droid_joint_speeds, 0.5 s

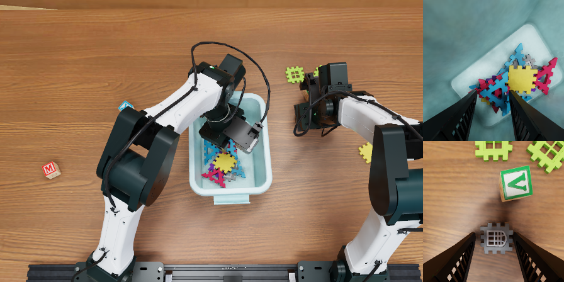R joints 4 111 62 -22 -3 -5, 398 -219 15, 31 7 -95, 15 -99 -2, 59. L joints -30 127 94 -59 17 95, 325 -2 43, -18 -24 -95, -82 58 1, 51. Camera 13 33 896, 34 1 -94, 0 -100 -1

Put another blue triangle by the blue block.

[0.00, -0.05, 0.08, -0.08, 0.00, 0.00, 0.39, 0.00, 0.00, 0.02, -0.02, 0.00, 0.00, 0.64]
